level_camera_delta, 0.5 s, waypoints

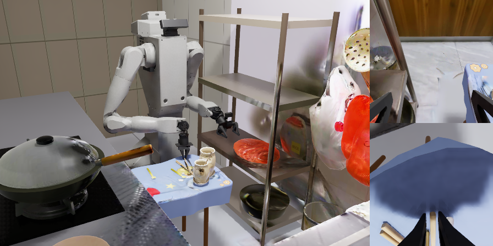R -2 925 1887, 3 99 -16, 98 0 19, 14. L 286 751 1841, 42 40 -82, -89 1 -45, 89. Camera 938, 0 34 94, 100 0 0

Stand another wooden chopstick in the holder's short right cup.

R501502493499501500488 L500502501500500500499
